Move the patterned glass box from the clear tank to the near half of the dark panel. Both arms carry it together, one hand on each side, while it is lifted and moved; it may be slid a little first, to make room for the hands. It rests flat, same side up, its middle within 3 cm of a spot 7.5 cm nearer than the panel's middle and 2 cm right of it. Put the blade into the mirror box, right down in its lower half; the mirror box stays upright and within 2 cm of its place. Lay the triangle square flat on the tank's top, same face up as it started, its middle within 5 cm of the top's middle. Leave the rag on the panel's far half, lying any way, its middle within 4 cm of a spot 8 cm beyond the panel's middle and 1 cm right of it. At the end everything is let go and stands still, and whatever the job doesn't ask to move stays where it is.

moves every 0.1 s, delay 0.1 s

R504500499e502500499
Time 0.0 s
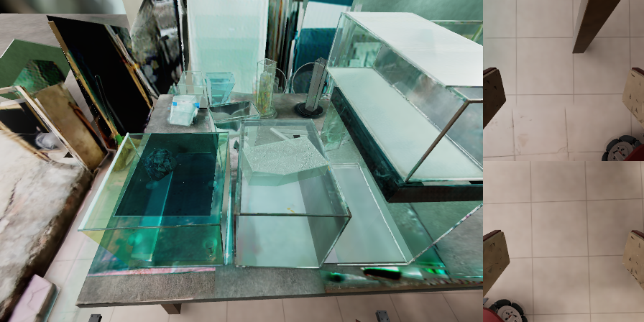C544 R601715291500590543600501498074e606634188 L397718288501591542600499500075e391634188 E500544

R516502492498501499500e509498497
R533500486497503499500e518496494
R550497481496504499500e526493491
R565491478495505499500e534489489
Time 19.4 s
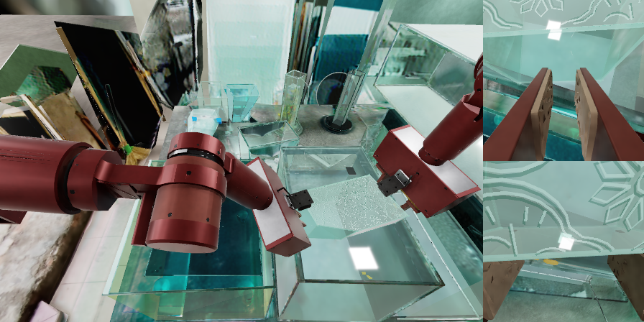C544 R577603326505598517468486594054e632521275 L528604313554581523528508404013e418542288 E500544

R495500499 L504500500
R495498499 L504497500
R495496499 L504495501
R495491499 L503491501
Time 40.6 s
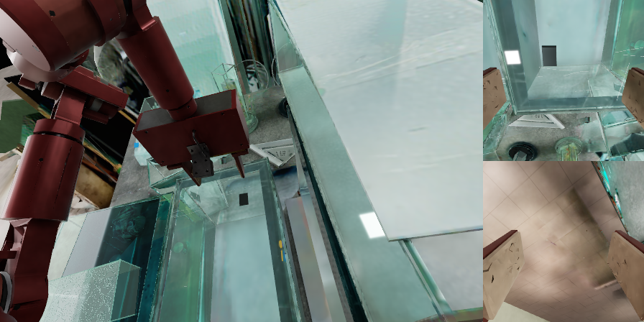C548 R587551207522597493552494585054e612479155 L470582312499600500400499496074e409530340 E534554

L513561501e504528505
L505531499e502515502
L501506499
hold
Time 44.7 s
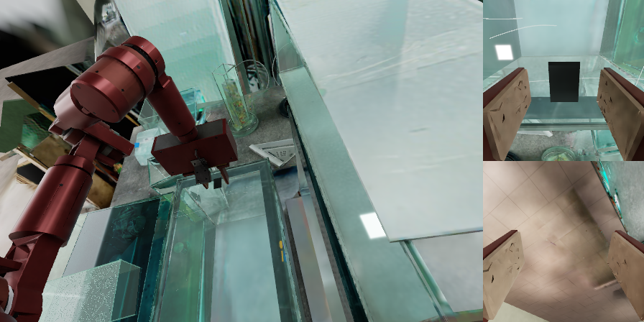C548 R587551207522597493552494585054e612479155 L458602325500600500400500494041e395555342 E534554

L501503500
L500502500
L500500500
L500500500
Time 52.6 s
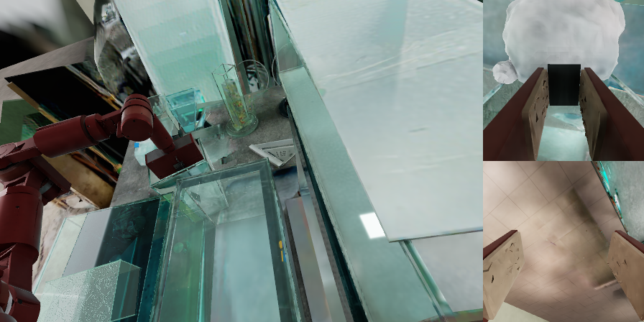C548 R587551207522597493552494585054e612479155 L423637358500600499406500466018e358559329 E534554

L500507500
L500506500
L500505500
L500505500
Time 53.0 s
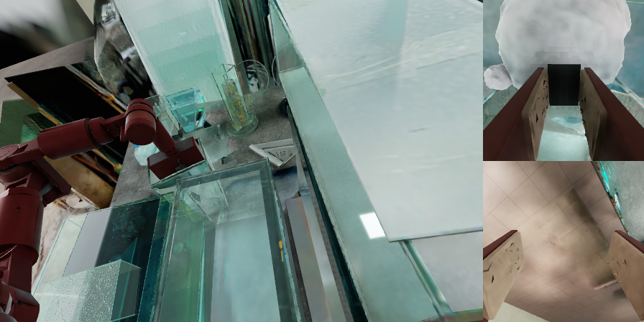C548 R587551207522597493552494585054e612479155 L423640358500600499406500466018e358559329 E534554

L500503500500501500514
L500501500500501500512
hold
hold
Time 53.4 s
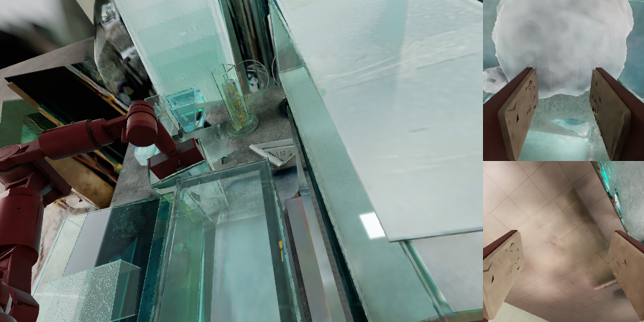C548 R587551207522597493552494585054e612479155 L423641358500600499406500466031e358560329 E534554

hold
hold
L500487500
L500474500
L501461501500500500504
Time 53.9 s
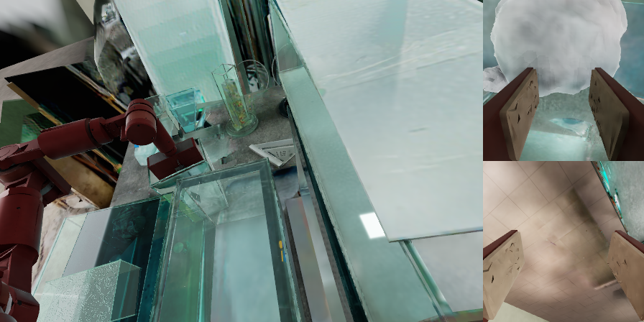C548 R587551207522597493552494585054e612479155 L422637358499600499406499466031e358558329 E534554

L501453501
L501449501501500500506e502490502
L501448500e503490503
L503449501500500500505
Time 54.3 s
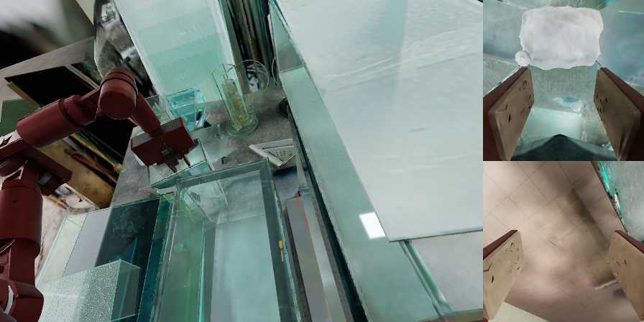C548 R587551207522597493552494585054e612479155 L422616358499600499406499467038e359553330 E534554

L505449503
L518457511500496499500
L530464519500493499500
L536468522500493500500
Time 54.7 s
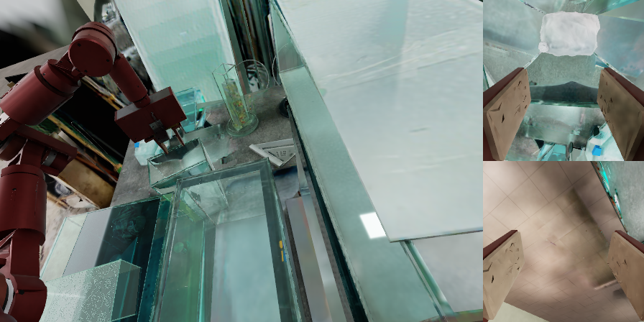C548 R587551207522597493552494585054e612479155 L429597363500600499408500461042e368545334 E534554

L536470522500492500500
L536471522501492500500
L535471522501493500500
L530475519500494500500
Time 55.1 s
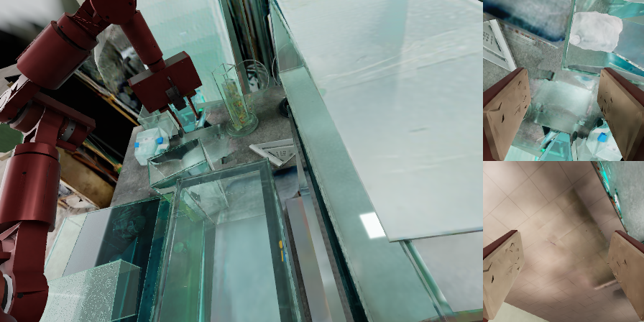C548 R587551207522597493552494585054e612479155 L444585372500600500413500450042e384537339 E534554

L525480514500495500500
L513489507
L504497501
hold
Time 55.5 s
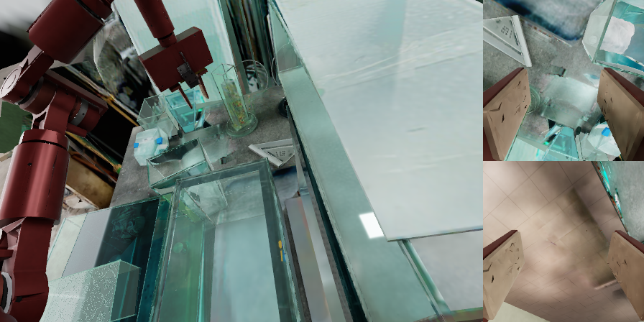C548 R587550208522597493552494585054e613477156 L449579375500600500416500445042e393531339 E534554

hold
hold
L502503501e501500500
L510513504e505502501
L519526507500498499500e511504502
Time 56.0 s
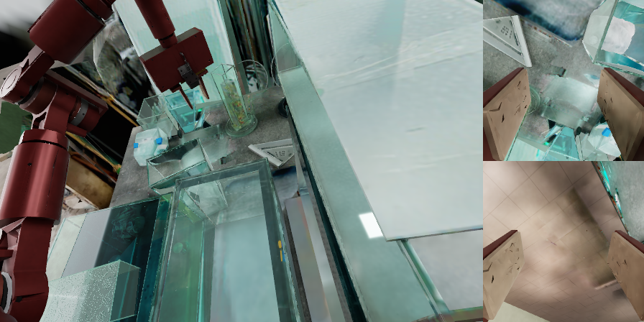C548 R587550208522597493551494586054e613477156 L451581376500600500416500445042e395531339 E534554

L527540509500497498500e515507503
L531551511500497498500e519509503
L533560513501496498500e523511503
L533566514503495497500e524514503
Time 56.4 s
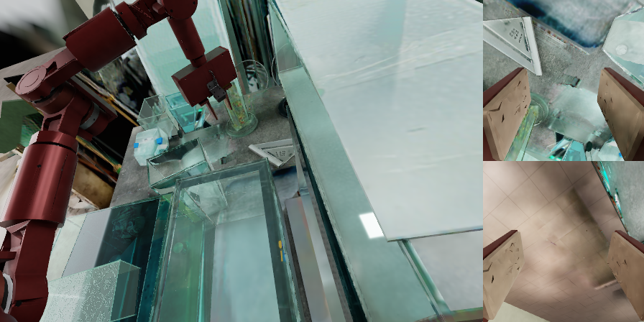C548 R587550208522597493552494586054e613477156 L464601381503600501419503441042e402535340 E534554

L530570514504495497500e525516502
L525572514504496498500e527518501
L520570514505497498500e527519500
L516565514506497497500e524519499
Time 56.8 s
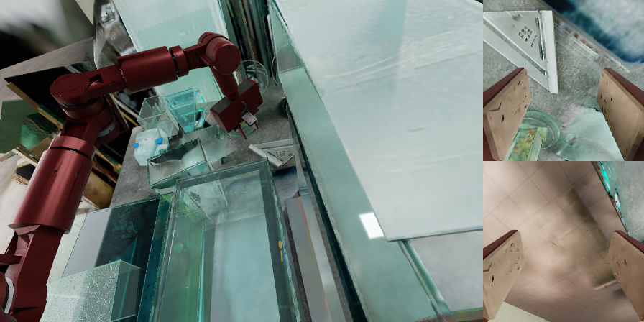C548 R587550208522597493552494586054e613477156 L475631387507599508423511437042e413541340 E534554

L511559513506497498500e522518498
L507550511506498498500e520517497
L505540508505500498500e515514498
L504528506504500499500e511511498
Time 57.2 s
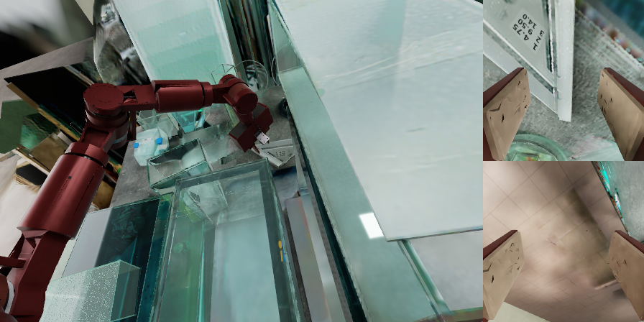C548 R587550208522597493552494586054e613477156 L478652392510598517426519436042e421548340 E534554

L502517503e507507498
L501507501e502502500
hold
hold
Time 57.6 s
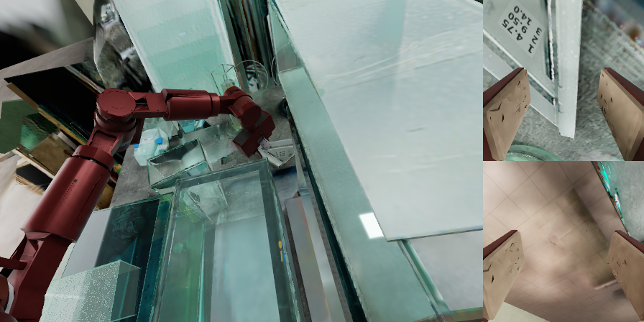C548 R587550208522597493552494586054e613477156 L479656393511598519426520436042e424551339 E534554

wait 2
L500506501
L499511502
L499514501
L500512501
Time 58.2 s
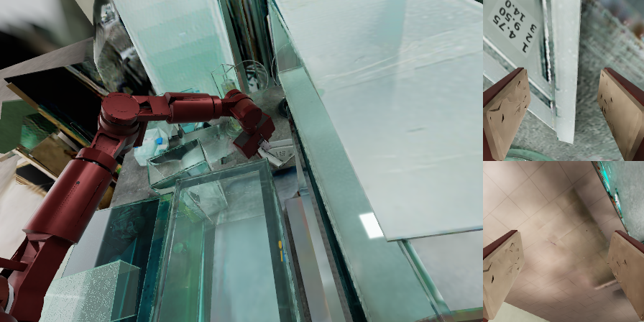C548 R587550208522597493552494586054e613477156 L478660394510598519426520436042e425554339 E534554

L500512501
L501513502
L501509501
L501506500
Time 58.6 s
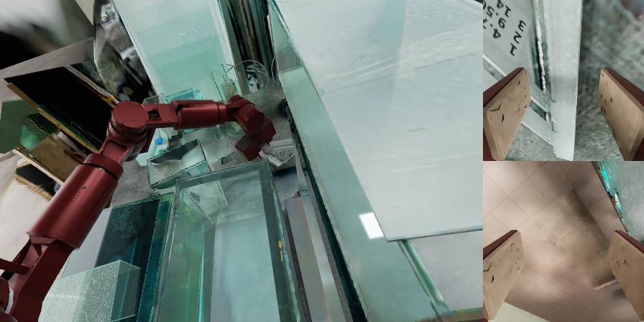C548 R587550208522597493552494586054e613477156 L478665395510598519426520436042e427558338 E534554

L501506501
L500507501
L500506501
L501504500501500500460
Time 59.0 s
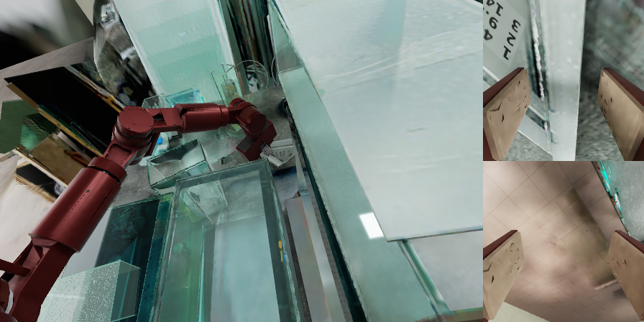C548 R587550208522597493552494586054e613477156 L479667396510598519426520436042e428560337 E534554

L501501499501500500460
L500500500500501500481
L500500500500500500481
L500500500500500500481
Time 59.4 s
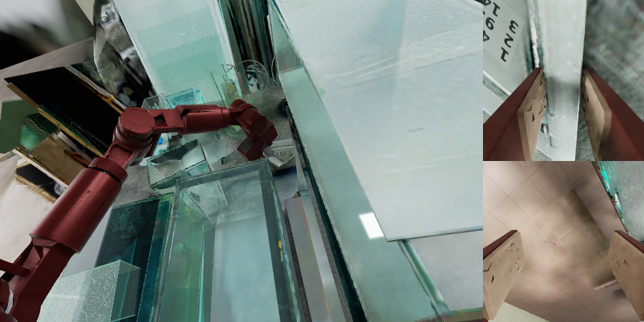C548 R587550208522597493552494586054e613477156 L479667395511597520426521436021e427559337 E534554

L497487498
L494474495
L490460495500497499490
L486452493500494499490
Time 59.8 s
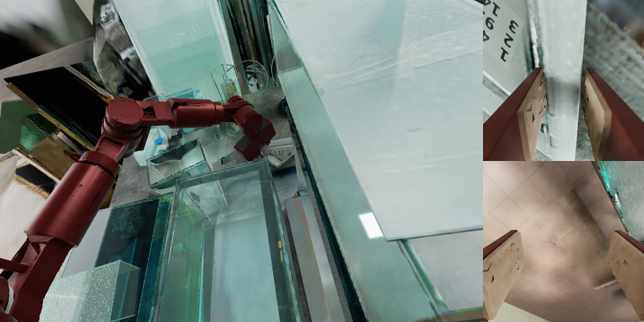C548 R587550208522597493552494586054e613477156 L477659392511598519427520434020e422550339 E534554

L482449493501490500490
L480449493501487500490
L479449492501486500490
L479449492501486500490
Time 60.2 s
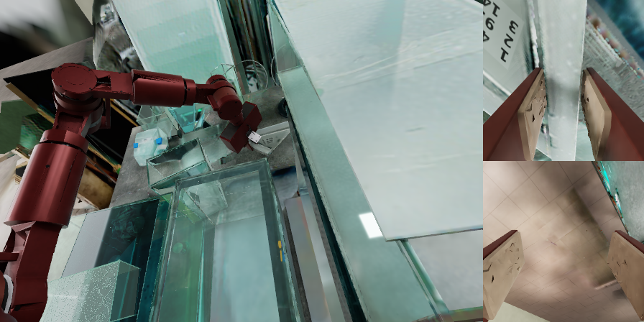C548 R587550208522597493551494586054e613477156 L468638388507598521441520422020e411532340 E534554

L479450492500486500490
L479450492500486500490
L479450491501486500490
L479450491501485500490
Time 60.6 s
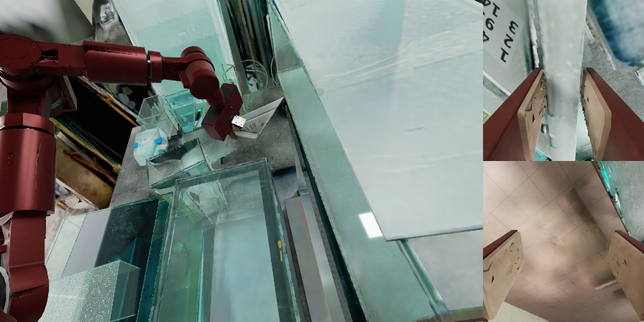C548 R587550208522597493551494586054e613477156 L459618384501598522459520411020e402517336 E534554

L479450491500485500490
L479450491500486500490
L479450491500486499490
L479450491501485499490
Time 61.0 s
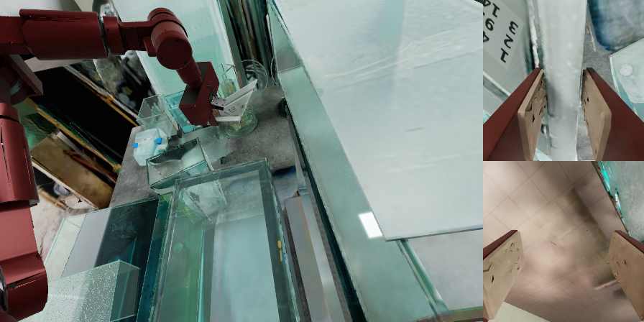C548 R587550208522597493551494586054e613477156 L450597380497598521479520404020e394505330 E534554

L479451490501485500490
L480451490500486500490
L483457492500488500490
L486464493500489500490
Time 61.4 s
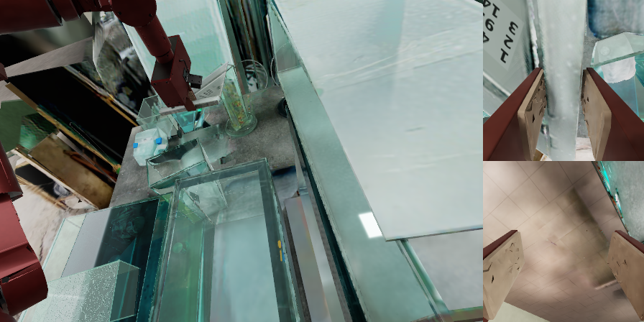C548 R587550208522597493551494586054e613477156 L441578376492598520499520402020e389497323 E534554

L492481496500494500490
L498495499
hold
hold
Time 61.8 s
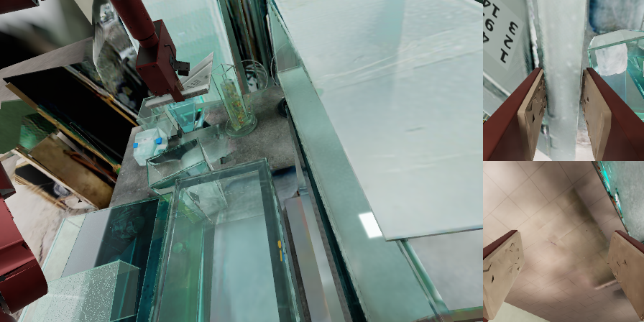C548 R587550208522597493551494586054e613477156 L439572375491598520505521402020e388494321 E534554

L501499499e500499499
L505499497501499499490e501499499
L510499494501497498490e504498499
L514499490500495498490e508496498
L519499487500494498490e511495498
L523499483500493498490e513495498
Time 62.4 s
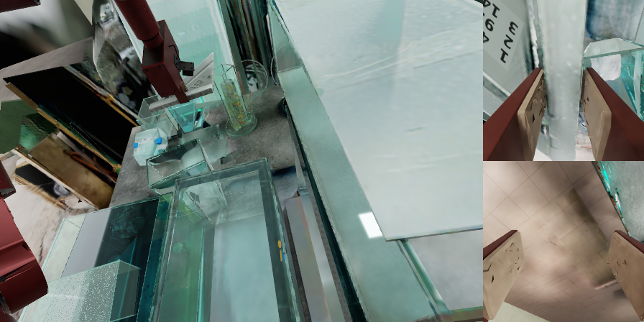C548 R587550208522597493551494586054e613477156 L445572371492598520513521403020e391492320 E534554

L525500479500492498490e515494497
L527501476500492497490e516493496
L529501473500491497490e517493495
L530502469499489497490e520494495
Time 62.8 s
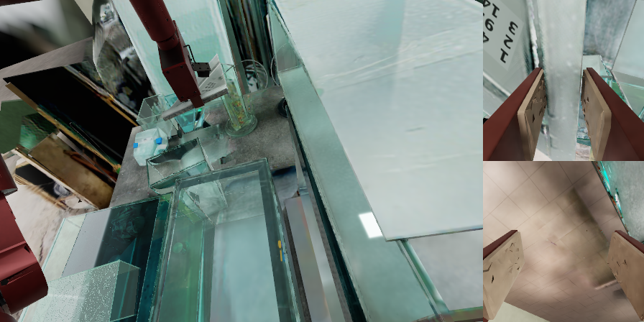C548 R587550208522597493551494586054e613477156 L456572361494598519528520406020e397490319 E534554

L530505466499489497490e521494494
L529506463499489498490e522494494
L528507460498488498490e523494493
L526509457498487499490e524495492
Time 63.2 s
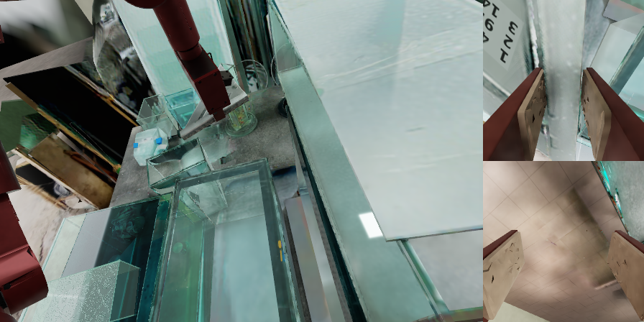C548 R587550208522597493551494586054e613477156 L469575346494599516546517413020e406488316 E534554

L523510456498487500490e524495492
L520511455498487500490e524496492
L517512454498487500490e523497491
L514513454498487501490e523497491
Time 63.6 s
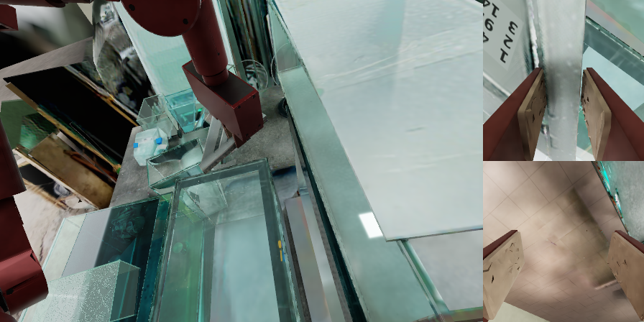C548 R587550208522597493551494586054e613477156 L477579329492599512562514423020e415486313 E534554

L510514455498487502490e523498491
L507514455498487502490e522499491
L504513457498488503490e521499491
L501513460499489503490e520500491
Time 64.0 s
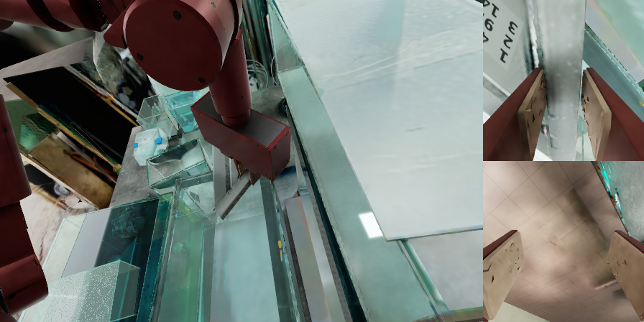C548 R587550208522597493551494586054e613477156 L481585308487599507578514438020e425485309 E534554

L499512462499489503490e518500491
L497511465499490504490e517501492
L496510469500491504490e516501492
L496509473500492503490e513501493
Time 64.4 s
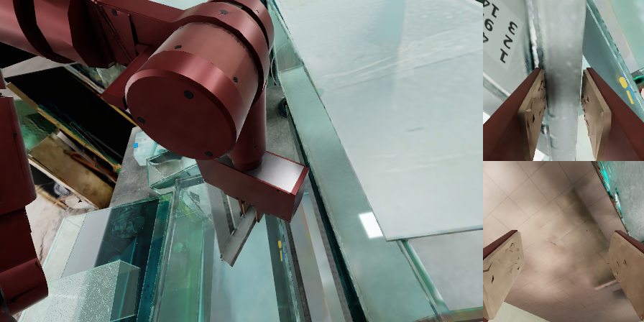C548 R587550208522597493551494586054e613477156 L480590293481598504586518452020e432486306 E534554

L496507478500493503490e510501494
L495506483500495503490e509501496
L496504487500496502490e506501497
L498502492e503500498
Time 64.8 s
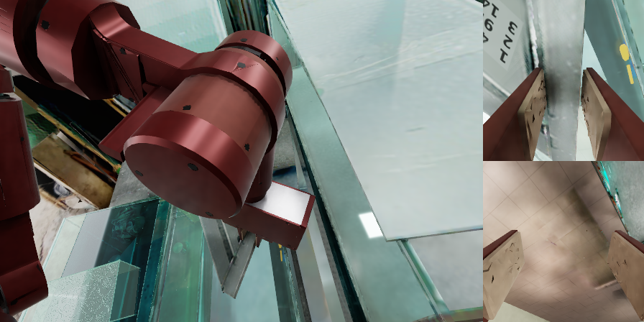C548 R587550208522597493551494586054e613477156 L478592285478597502589521460020e436486304 E534554

L500501497e501500499
hold
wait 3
L499505500
L500511500
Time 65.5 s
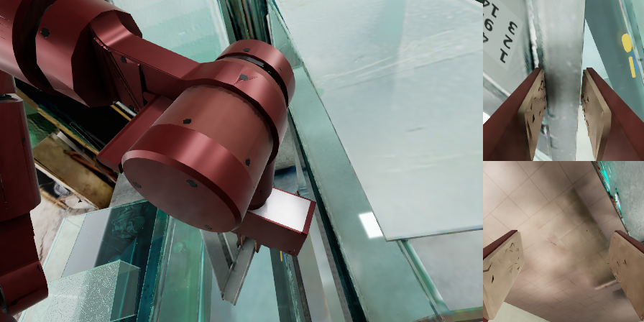C548 R587550208522597493551494586054e613477156 L478593284478597501589521460020e437487303 E534554

L500511500
L500509500
L500506500
L500505500
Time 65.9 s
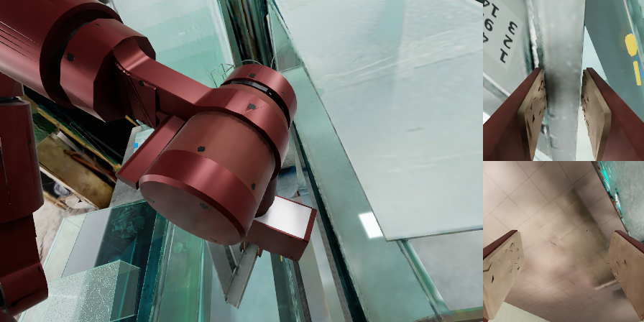C548 R587550208522597493551494586054e613477156 L478597284478597501589521460020e439488304 E534554

L500504500
L500504500
L500503500500500500515
L500501500500500500515
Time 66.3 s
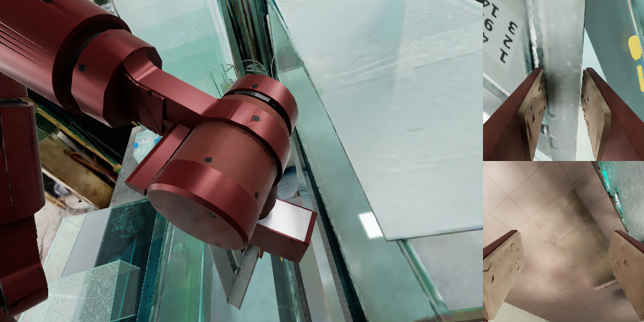C548 R587550208522597493551494586054e613477156 L478599284478597501589521460027e440488304 E534554

L500500500500500500507
hold
hold
hold
L499490501500500500506
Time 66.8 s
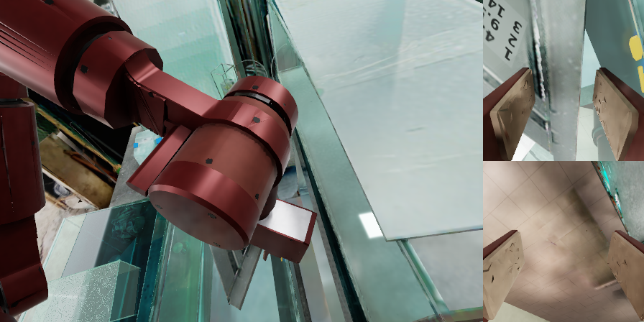C548 R587550208522597493551494586054e613477156 L478599284478597501589521460036e439488304 E534554

L498480502500500500506
L493472510500500500515
L488468517500500500513
L486468520500500499516
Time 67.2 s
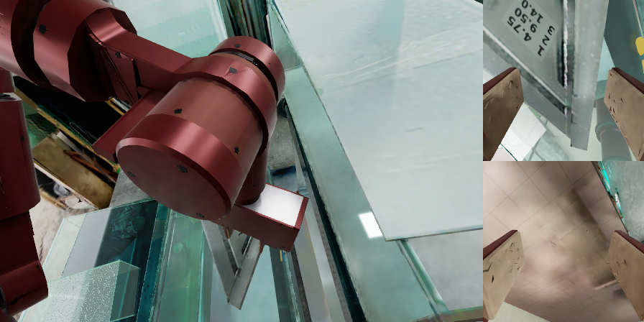C548 R587550208522597493551494586054e613477156 L475591287477597501589522459052e434486305 E534554

L486468521500500499513e469497512
L488474518500499500511e475500511
L491479514500500500508
L495489507
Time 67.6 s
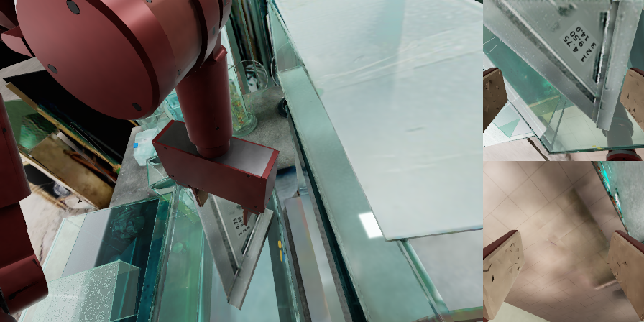C548 R587550208522597493551494586054e613477156 L470578296477597501589522459074e422484309 E534554

L499497502
hold
hold
L500499502e497500501
L500496508500500498500e491503506
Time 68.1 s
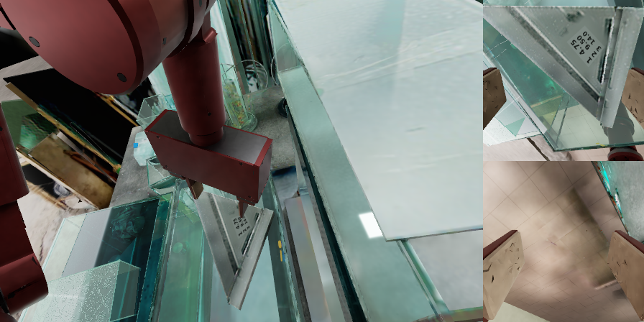C548 R587550208522597493551494586054e613477156 L469577296477597501589521459074e419485310 E534554

L499492516499501495500e482507513
L498489525499502493500e473511518
L496487533499501492500e467516522
L492485542499500491500e460521524
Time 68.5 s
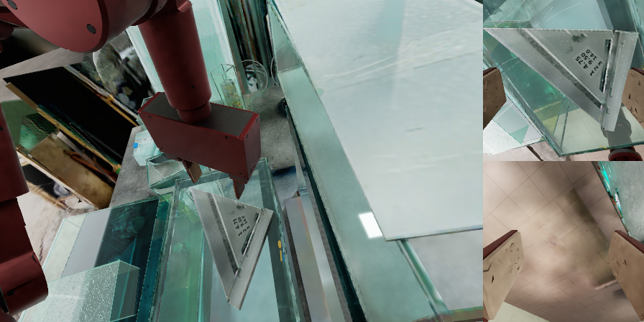C548 R587550208522597493551494586054e613477156 L469572307486599501590513457074e409489316 E534554

L485486549500499490500e453527525
L477488555501497489500e447533523
L468491561501495489500e442538519
L456496564502493490500e440543514
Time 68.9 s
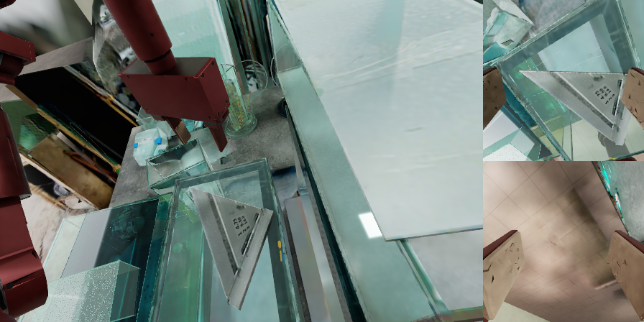C548 R587550208522597493551494586054e613477156 L460567330502600502592499460074e388502325 E534554

L443502563502490492500e438548508
L432509560502488493500e438551500
L421516554502487495500e439553491
L410522545501485497500e442553483
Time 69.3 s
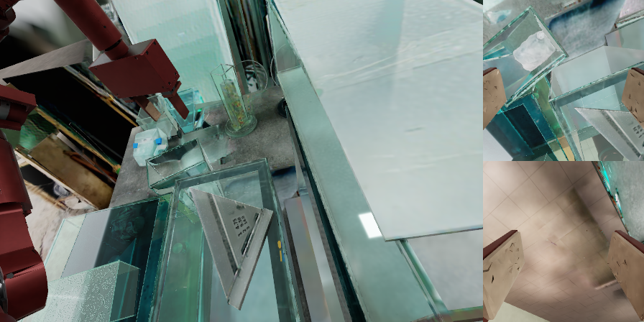C548 R587550208522597493551494586054e613477156 L432570355511599507596491474074e363522325 E534554

L403528534499483499500e446551476
L400532521498483501500e451548469
L400535508498483502500e456545464
L403535495497483503500e461541461
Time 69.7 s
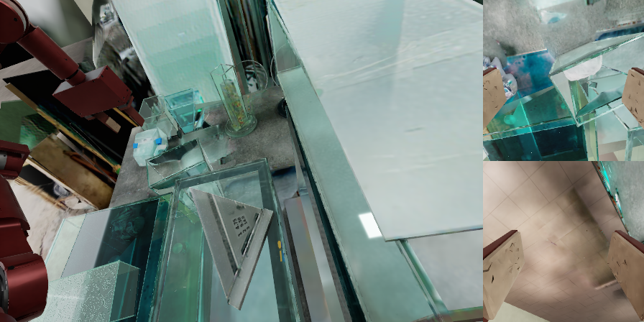C548 R587550208522597493551494586054e613477156 L391583366509599508600491498074e343542314 E534554

L409533485496484503500e468535460
L419530478495485503500e474529461
L432525474495487504500e480523465
L447520475496490503500e486518471
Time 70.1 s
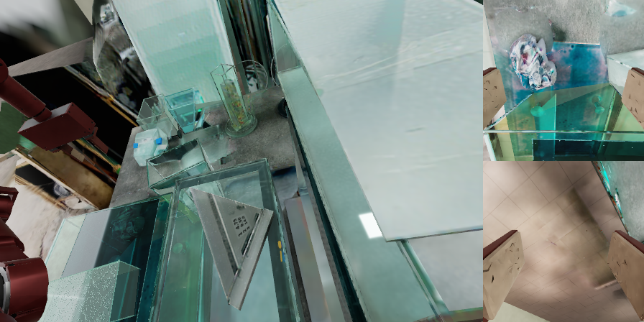C548 R587550208522597493551494586054e613477156 L357595358502600503598497519074e331555300 E534554

L462514480497493502500e490513478
L478508488498496501500e495507487
L492503495e498503495
L498501499
